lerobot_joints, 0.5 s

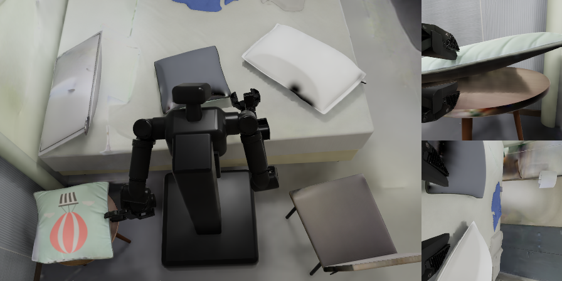R joints 44 -10 -7 -150 -11 24 4, 381 -234 215, 96 13 -24, 14 -99 2, 82. L joints 56 12 1 -80 19 20 79, -231 544 -53, -15 97 -19, 1 -19 -98, 43. Camera -817 -131 1953, 46 4 -89, -3 -100 -6
{"right_j1.pos": 43.9, "right_j2.pos": -9.9, "right_j3.pos": -7.5, "right_j4.pos": -149.6, "right_j5.pos": -10.7, "right_j6.pos": 24.1, "right_j7.pos": 3.6, "right_grip.pos": 100, "left_j1.pos": 55.7, "left_j2.pos": 12.2, "left_j3.pos": 0.8, "left_j4.pos": -80.1, "left_j5.pos": 19.4, "left_j6.pos": 19.7, "left_j7.pos": 78.8, "left_grip.pos": 53}

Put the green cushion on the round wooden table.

{"right_j1.pos": 43.9, "right_j2.pos": -9.9, "right_j3.pos": -7.5, "right_j4.pos": -149.6, "right_j5.pos": -10.7, "right_j6.pos": 24.1, "right_j7.pos": 3.6, "right_grip.pos": 100, "left_j1.pos": 57.7, "left_j2.pos": 9.8, "left_j3.pos": -1.4, "left_j4.pos": -85.9, "left_j5.pos": 18.7, "left_j6.pos": 22.0, "left_j7.pos": 82.1, "left_grip.pos": 55}
